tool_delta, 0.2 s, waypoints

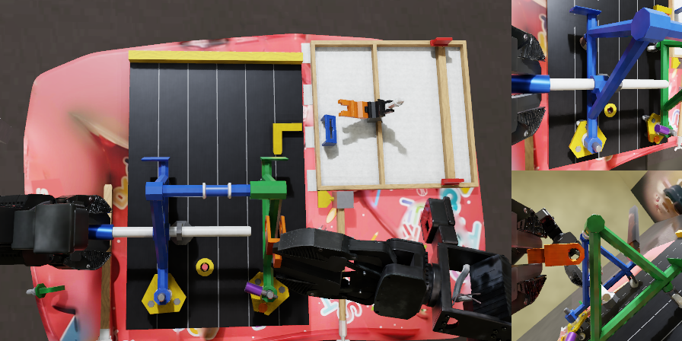R 85 657 -11, -97 18 19, 2 78 -63, 18. L -150 773 22, 49 87 0, 1 0 -100, 21. Camera 858, 8 99 14, 100 -8 0

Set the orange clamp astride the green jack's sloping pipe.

R503505500500498502484 L500500500500500500482
